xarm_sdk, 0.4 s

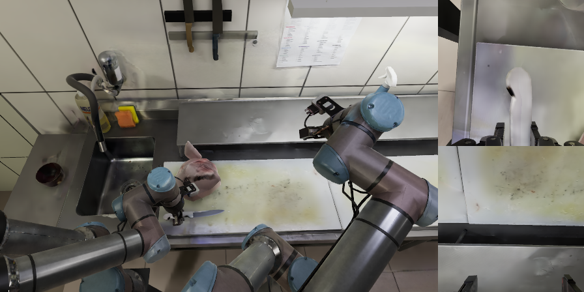R 372 -362 611, 48 0 -88, 0 100 -1, 88. L 257 102 262, -1 -9 -100, 100 7 -2, 28. Camera -94 -32 1242, 57 -2 -82, -3 -100 0
right.set_servo_cartesian([372.1, -361.5, 611.5, -179.5, 28.6, -179.5])
right.set_gripper_position(850)
left.set_servo_cartesian([257.5, 102.1, 261.8, -179.1, 4.9, 93.9])
left.set_gripper_position(272)

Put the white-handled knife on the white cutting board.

left.set_servo_cartesian([253.7, 95.3, 260.6, -179.9, 5.0, 94.0])
left.set_gripper_position(4)
